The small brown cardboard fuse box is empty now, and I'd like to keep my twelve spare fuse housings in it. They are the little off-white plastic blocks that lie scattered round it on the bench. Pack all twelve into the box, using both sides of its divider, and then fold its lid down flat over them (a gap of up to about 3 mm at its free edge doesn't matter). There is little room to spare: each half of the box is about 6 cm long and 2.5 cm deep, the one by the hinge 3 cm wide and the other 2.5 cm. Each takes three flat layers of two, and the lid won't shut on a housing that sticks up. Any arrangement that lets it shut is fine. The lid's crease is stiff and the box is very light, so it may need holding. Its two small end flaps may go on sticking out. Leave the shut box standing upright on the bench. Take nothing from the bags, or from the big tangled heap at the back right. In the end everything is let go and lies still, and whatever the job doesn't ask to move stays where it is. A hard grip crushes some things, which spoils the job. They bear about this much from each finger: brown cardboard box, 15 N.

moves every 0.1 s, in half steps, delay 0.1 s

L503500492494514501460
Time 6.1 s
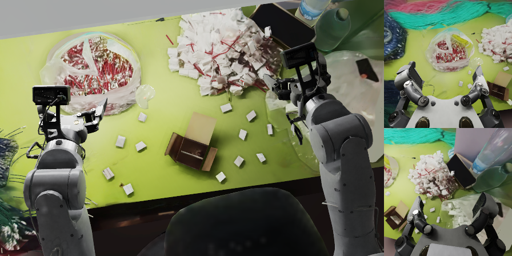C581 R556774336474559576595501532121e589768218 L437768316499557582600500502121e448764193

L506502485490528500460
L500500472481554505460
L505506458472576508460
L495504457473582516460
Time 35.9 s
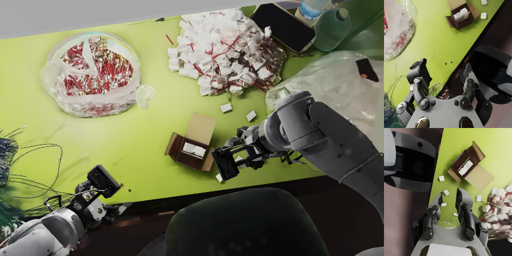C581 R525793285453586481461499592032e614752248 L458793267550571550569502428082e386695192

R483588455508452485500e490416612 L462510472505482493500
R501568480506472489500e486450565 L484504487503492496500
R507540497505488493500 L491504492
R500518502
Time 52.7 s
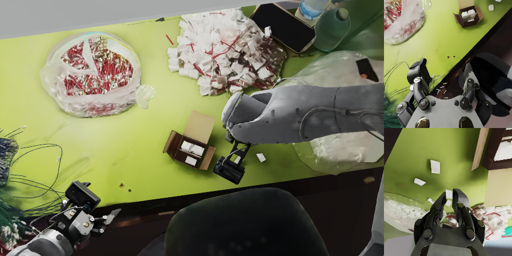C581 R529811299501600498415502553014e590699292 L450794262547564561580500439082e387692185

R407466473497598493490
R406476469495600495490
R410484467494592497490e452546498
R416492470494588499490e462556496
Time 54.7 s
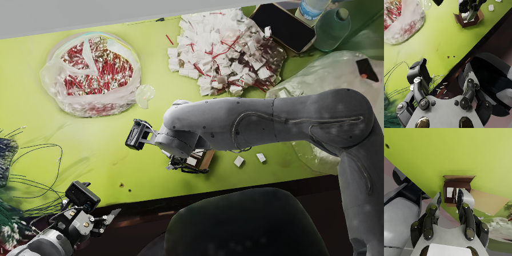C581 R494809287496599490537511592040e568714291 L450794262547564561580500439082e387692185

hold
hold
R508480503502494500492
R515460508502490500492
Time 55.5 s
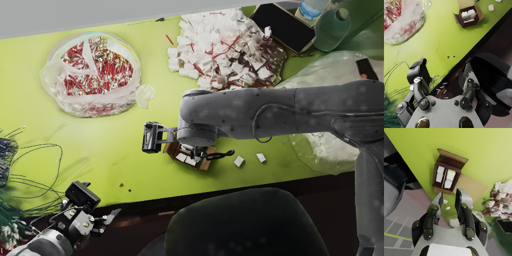C581 R507802295499600492501508600029e578706293 L450794262547564561580500439082e387692185

R630508574508424499500e601488488
R626514571508426501500e600502480
R603530553504442503500
R585540538502456500500
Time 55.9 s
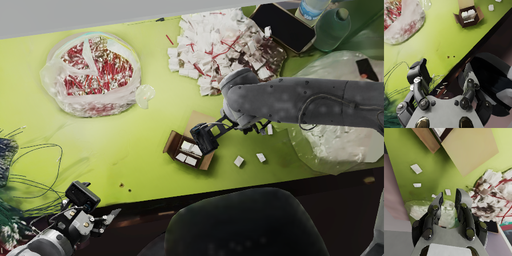C581 R531803310500600500446500584028e596702291 L450794262547564561580500439082e387692185

R548540518500478500500
R524538504498496500500
R505522497
R503510496e491494503
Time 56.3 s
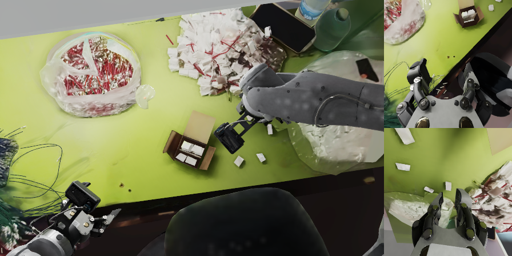C581 R539810314499600500434499575028e601705289 L450794262547564561580500439082e387692185

Re493490503
hold
hold
hold
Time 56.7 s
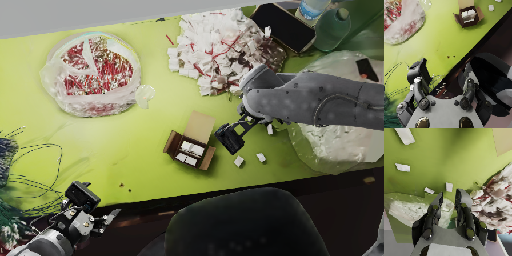C581 R539811314500600500434500575028e601705289 L450794262547564561580500439082e387692185

R500516500
R500530500500502500500
R501534496
R501528496
R500514498498500500472e483490507
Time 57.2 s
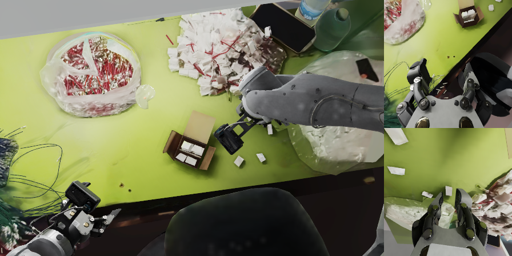C581 R539815314499600500435499576028e599707289 L450794262547564561580500439082e387692185

R500506498498500500472e483482507
R501498504502498498484
R502500502502500498487
R500500500500500500487
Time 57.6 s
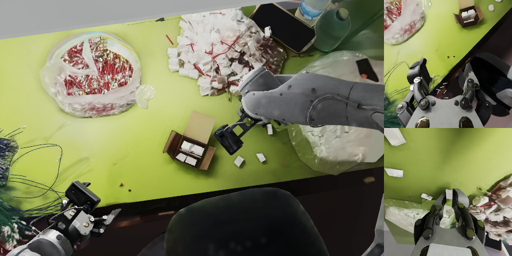C581 R539817314500600500435500576014e597705290 L450794262547564561580500439082e387692185

R500500498500500500487
hold
hold
hold
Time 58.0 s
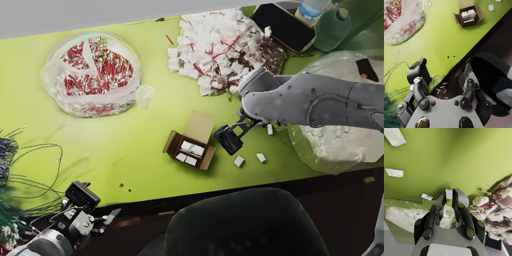C581 R539817314500600500435500576014e597705290 L450794262547564561580500439082e387692185

hold
R498482500
R496464497
R462448482500526500490
R429442462500548502490
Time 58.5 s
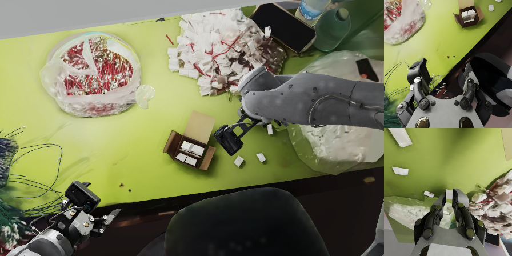C581 R539813313501600500439501579014e597703290 L450794262547564561580500439082e387692185

R399452445500558502490
R392466438500564500490
R387478431500564502490
R386484429500564502490
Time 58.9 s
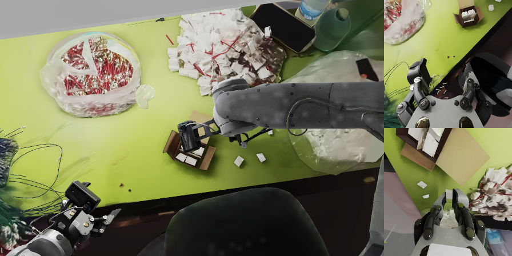C581 R521804303500600501481499598014e587702292 L450794262547564561580500439082e387692185

R390490430498564502490e421550498
R389496432498564502490e418554491
R416520444496548501490
R438536458498528502490
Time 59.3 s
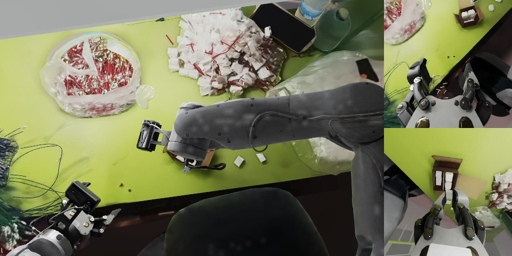C581 R500802291500600501528499596014e573710292 L450794262547564561580500439082e387692185

R471538479500514502490
R488530488
R498518500
R500508500
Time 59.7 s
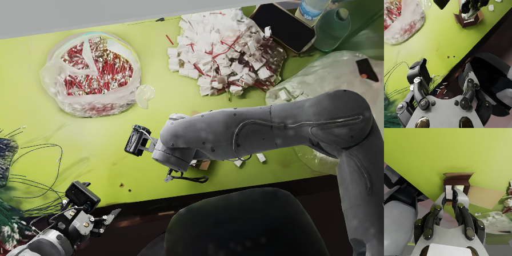C581 R495808287499600500537500593014e567716290 L450794262547564561580500439082e387692185

hold
hold
R498500500500500500531
R498500500500500500531
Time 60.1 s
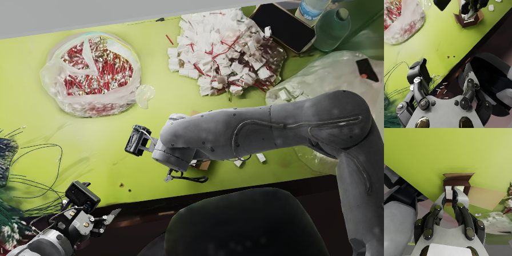C581 R495809287499600500537500593016e567716290 L450794262547564561580500439082e387692185

R498500500500500500525
R500500498498500500507
hold
hold
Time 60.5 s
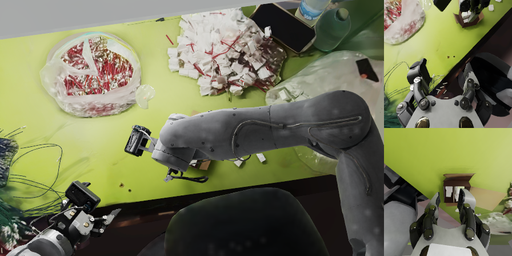C581 R495809287499600500536500593043e567716290 L450794262547564561580500439082e387692185

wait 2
R512494500500488500493
R524486500500476500493
R555488501502448498488
R579494499502422500492
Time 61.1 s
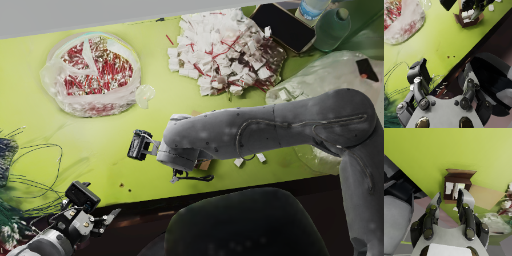C581 R498807286499600499522501597037e570714291 L450794262547564561580500439082e387692185

R594500497502414500495
R599502500502412498500
R596504497500414498500
R594504497500416498500e578482492
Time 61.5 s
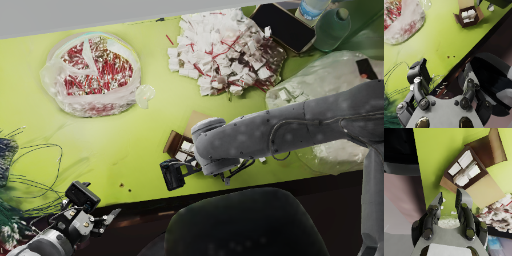C581 R515808285499600500459500591031e583706293 L450794262547564561580500439082e387692185

R581506499500430498500e571494489
R566510494498446500500
R543512495500466500500
R527514498500482500500
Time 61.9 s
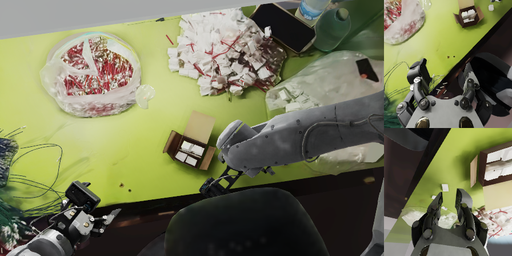C581 R528809285499600500422500562031e594703291 L450794262547564561580500439082e387692185

R513508496498492500500
R507504497
hold
hold
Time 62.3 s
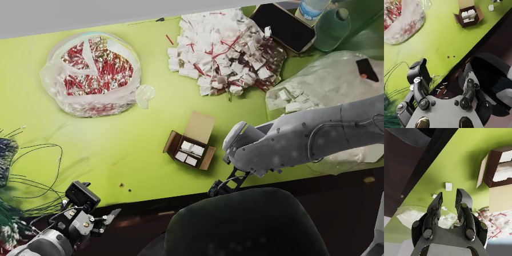C581 R531810285499600500418500558031e596704291 L450794262547564561580500439082e387692185

R503518496
R501534496
R503534496
R501526496
R500514498500500500470
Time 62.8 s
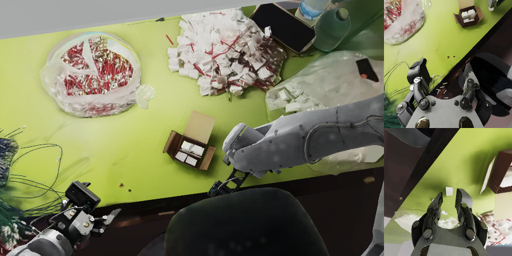C581 R531815285500600499419500558031e595706291 L450794262547564561580500439082e387692185

R500506498500500500470
R500502500500500500483
R500502500500500500487
R500500500500500500487
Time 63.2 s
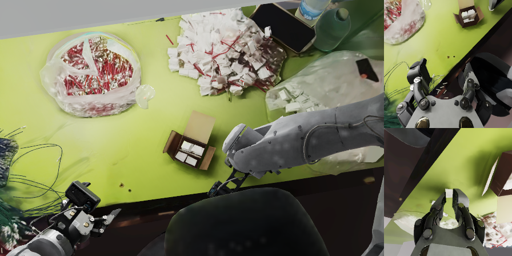C581 R531817285500600499419500558015e594707291 L450794262547564561580500439082e387692185

R500500498500500500487
R492484499500508500490
R486468500500518500490
R455458503502550500490
R432458505502578500490
R419466501502586502490
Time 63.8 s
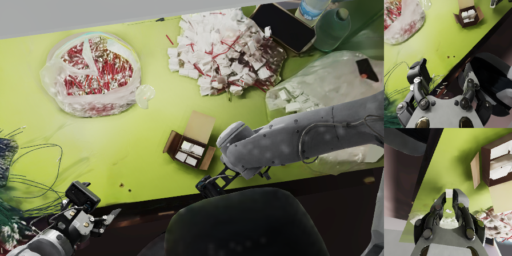C581 R526811284500600500438501579015e592707291 L450794262547564561580500439082e387692185

R419474499500590502490e456544499
R421482498498588500490e452550496
R420486495498586502490
R432496495500574502490
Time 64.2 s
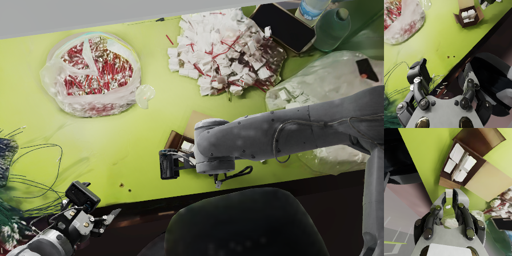C581 R511806285500600501500499600015e583714291 L450794262547564561580500439082e387692185

R442504495500560502490
R466516495498534500490
R483520493498514502490
R494514497e490498500
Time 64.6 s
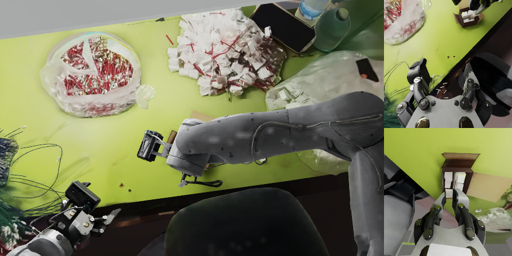C581 R502808285500600501535499594015e576720290 L450794262547564561580500439082e387692185

R498504498e493490503
R499498504
hold
hold
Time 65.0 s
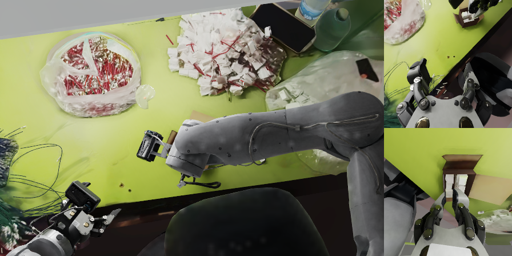C581 R502809284499600500537500593015e575719290 L450794262547564561580500439082e387692185

R500498502500500500531
R500498502500500500531
R500498500500500500525
R500498500500500500507
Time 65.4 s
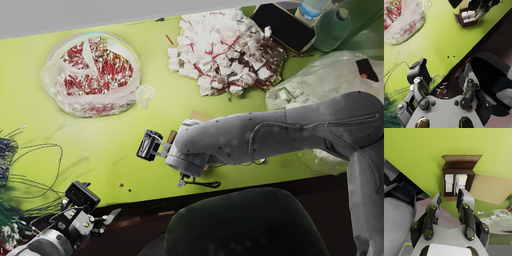C581 R502809284499600500537500593041e575719290 L450794262547564561580500439082e387692185

hold
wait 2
R518490501500508500492
R536480502500516500492
R584484507500536500486
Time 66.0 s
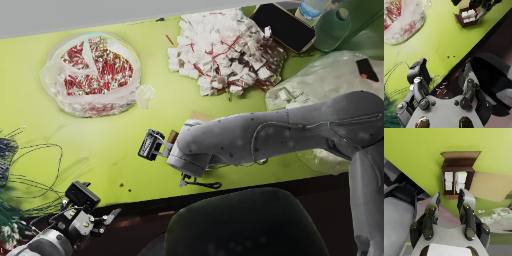C581 R504808284499600500540500592040e578719290 L450794262547564561580500439082e387692185

R622492509500552500490
R646502509498560500494
R647506507498562500500
R627512506498552500500
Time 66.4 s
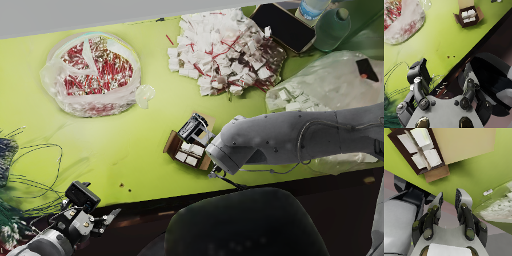C581 R526806286500600501570500572029e599718286 L450794262547564561580500439082e387692185

R607516503498544500500
R567520501498528500500
R539522498500516500500e533520469
R514512498e513518484
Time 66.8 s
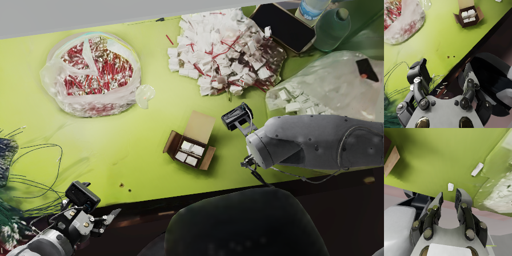C581 R544810287500600501586500551029e616719278 L450794262547564561580500439082e387692185

R507506495
hold
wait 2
R500516500
R498532498500502500500
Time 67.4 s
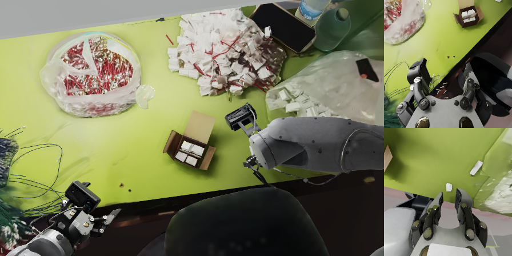C581 R545811287499600501587500550029e618721276 L450794262547564561580500439082e387692185

R500534498
R501526496
R500514500500500500472
R500506500500500500472
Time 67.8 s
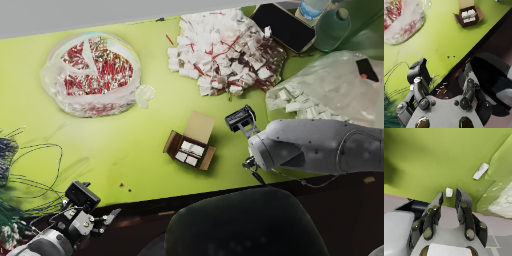C581 R545816286499600501587500549023e617724275 L450794262547564561580500439082e387692185

R500502500500500500484
R500502500500500500489
R500502500500500500489
R500502500500500500489
R488486500500496498490
R478470500500490498490
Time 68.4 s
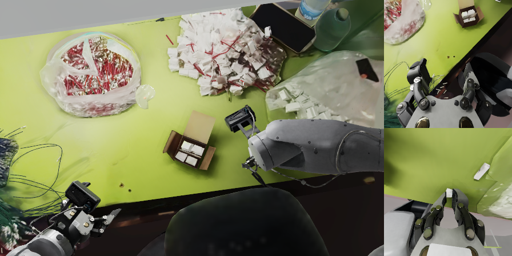C581 R545816286500600500587500549012e616724276 L450794262547564561580500439082e387692185

R433460503503474496490
R394460503505460495490
R366464503509450495490
R364470502509448493490
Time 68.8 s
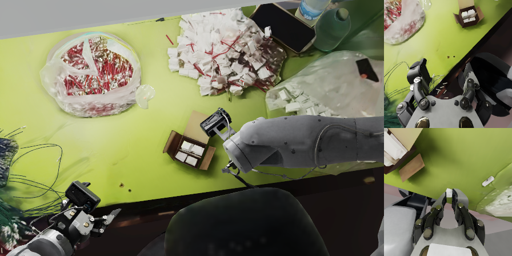C581 R531810286503600502576496565012e602721284 L450794262547564561580500439082e387692185

R364476500509448493490
R364480502511450496490
R387492500509458495490
R407502499509466495490
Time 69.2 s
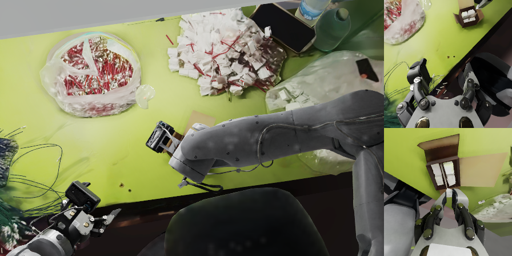C581 R505806287505599509549490587012e576718290 L450794262547564561580500439082e387692185

R445514499505480497490
R474520498502492498490
R496516501
R498506500e494492501
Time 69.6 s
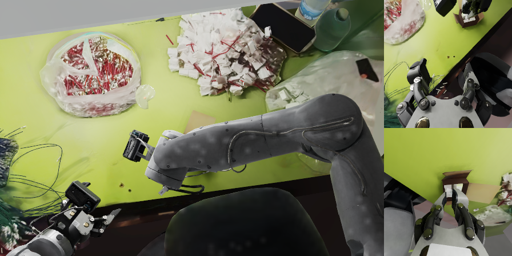C581 R495808287505599513538486592012e564718289 L450794262547564561580500439082e387692185

Re498490502
hold
hold
hold
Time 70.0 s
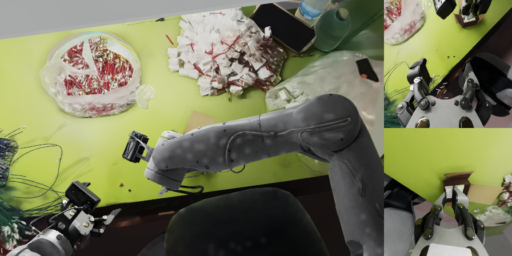C581 R495809286505599513537486592012e563718289 L450794262547564561580500439082e387692185

hold
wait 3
R502500498500500500531
R502500498500500500531
R500500500500498500525
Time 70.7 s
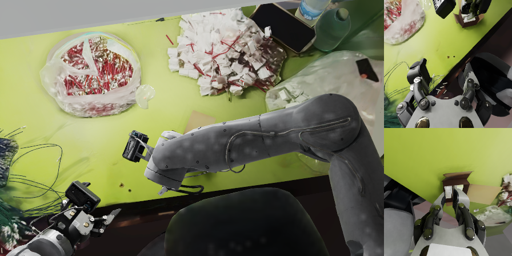C581 R495809287505599513537486592026e563718289 L450794262547564561580500439082e387692185

R500500500500500500507
hold
hold
R510488502498504502492
R519476505498510502492
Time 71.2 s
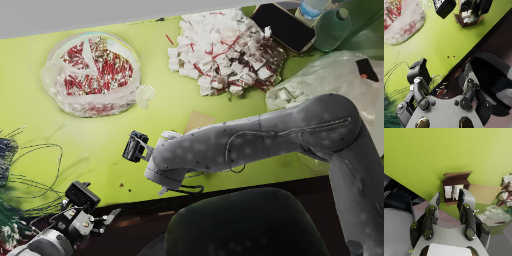C581 R495808287505599513538486592041e565717289 L450794262547564561580500439082e387692185

R559478522498534502486
R594486531495552503490
R620496537493562505494
R622500538493564507500
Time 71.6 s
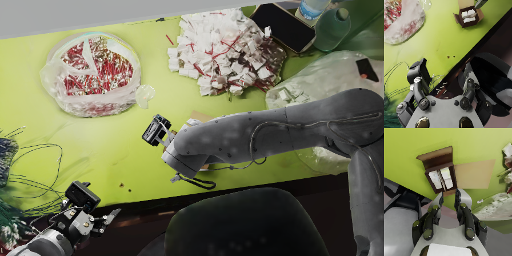C581 R508805291506599509560489579027e578717290 L450794262547564561580500439082e387692185

R624506536493566507500
R624506536495566507500
R622508534497564508500
R620512533492558511500
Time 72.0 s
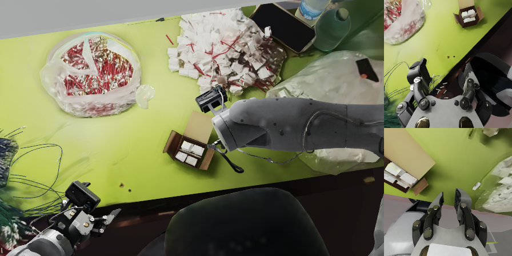C581 R532805298503600503589496545026e602720285 L450794262547564561580500439082e387692185

R574508518497540504500
R557510513502532498500e534622402
R553514513502534500500e524638390
R552528502498536502500e522614402
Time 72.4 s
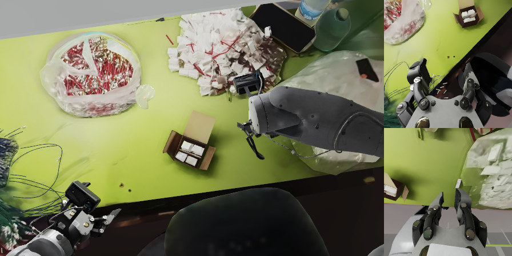C581 R544806303500600502597499524026e616726275 L450794262547564561580500439082e387692185

R550540492494528501500e518562436
R520526487494512501500
R503508496
hold
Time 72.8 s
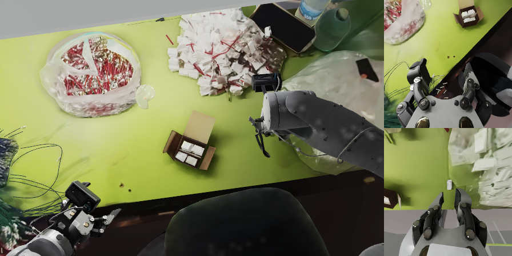C581 R551811303500600500600500510026e618738264 L450794262547564561580500439082e387692185

hold
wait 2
R500516502500496500500
R500530502500492500500
R500532500
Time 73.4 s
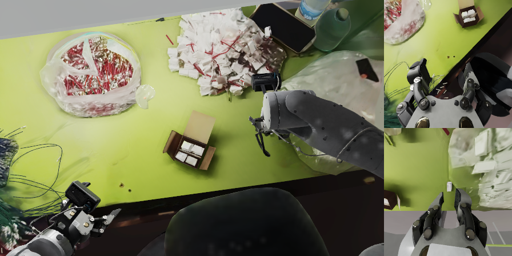C581 R551813303500600500599500512026e618739264 L450794262547564561580500439082e387692185

R498524498
R498514498500500500474e501492508
R498506498500500500474e502486511
R506500503500500498486
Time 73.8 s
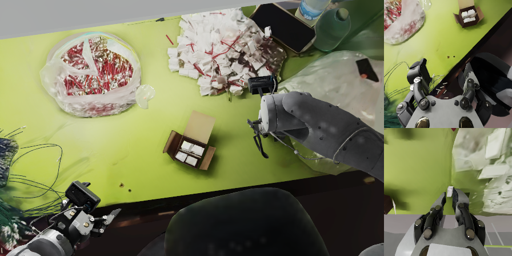C581 R550817303499600500599501513012e617740264 L450794262547564561580500439082e387692185

R506500503500500498492
R504500501500500498492
R502500500500500500492
hold
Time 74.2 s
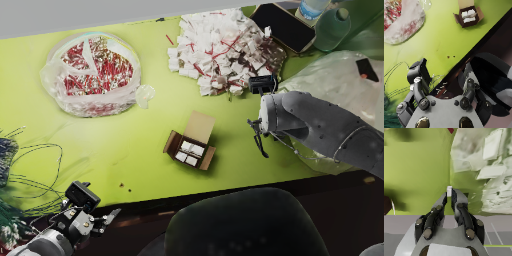C581 R551817303500600500599500513009e617739265 L450794262547564561580500439082e387692185

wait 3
R487486494500492498492
R475472490500484498492
R431464475503458496492
R397464461505438493492
